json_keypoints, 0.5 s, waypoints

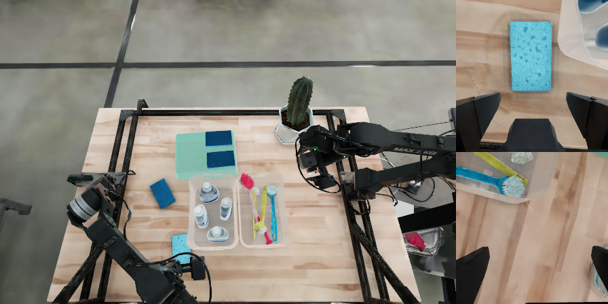R 48 -231 169, 6 34 -94, 95 27 16, 79. L -248 177 63, 22 -2 -97, 11 -99 4, 79. Camera -255 13 928, 42 1 -91, 0 -100 -1
{"right": {"points": [39.8, -272.6, 281.5, 0.6, -244.6, 160.9, 94.7, -218.0, 177.2]}, "left": {"points": [-275.1, 178.9, 180.3, -242.7, 127.9, 65.4, -254.0, 226.2, 61.3]}}

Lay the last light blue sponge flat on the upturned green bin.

{"right": {"points": [36.9, -276.6, 281.4, -1.7, -248.2, 160.7, 92.6, -220.8, 178.1]}, "left": {"points": [-275.8, 172.3, 157.4, -238.9, 126.4, 41.6, -251.0, 225.4, 41.4]}}
